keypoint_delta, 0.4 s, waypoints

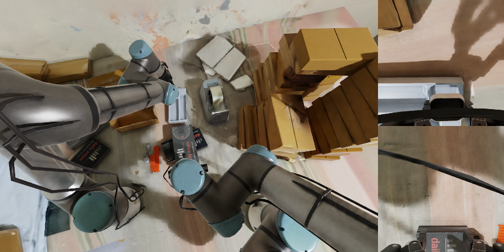R -22 667 77, -2 99 15, -98 0 -17, 56. L -106 724 498, 29 95 7, -5 -6 100, 50. Camera 761, -3 93 37, 100 3 0

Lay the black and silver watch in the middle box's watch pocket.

R500500500504500501496501499 L500506499502503460498498539
